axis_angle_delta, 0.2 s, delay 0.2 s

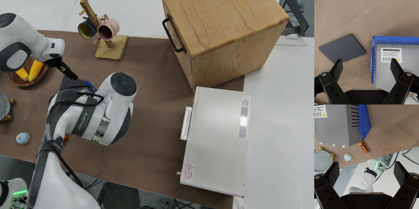R 390 -158 243, -14 62 -77, -70 -61 -36, 87. L 599 49 193, 2 0 -100, -54 -84 -1, 88. Camera 254 -572 924, 31 24 -92, 20 -96 -18

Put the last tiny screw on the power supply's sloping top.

right position: 0.0 0.0 0.0; rotation: -0.86 0.48 -0.18 0.1; gripper: 8.8
left position: 0.3 1.3 0.5; rotation: 0.15 0.68 -0.72 2.1
